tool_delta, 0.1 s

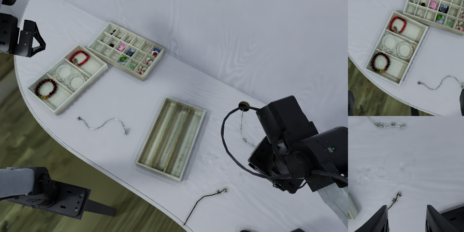R 206 574 129, 3 99 16, 78 8 -62, 37. L -330 434 366, 9 89 45, 98 1 -20, 98. Camera 736, 0 92 40, 100 0 0

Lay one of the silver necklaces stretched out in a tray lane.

R455484558493492539499
